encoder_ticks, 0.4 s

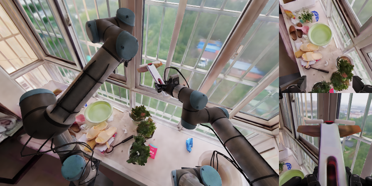R joints 99 -112 122 -163 -71 -191, 456 -86 914, 78 45 -42, 51 -86 3, 51. L joints 42 -82 47 -53 -75 84, 468 168 998, 17 19 -97, 75 -66 0, 88. Camera -112 27 1431, 67 2 -74, 6 -100 3
3171,771,3438,190,1243,-127,51,2530,1115,2584,1442,1194,3000,88

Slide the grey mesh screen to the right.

3165,743,3415,223,1199,-102,11,2536,1108,2615,1390,1171,2964,87
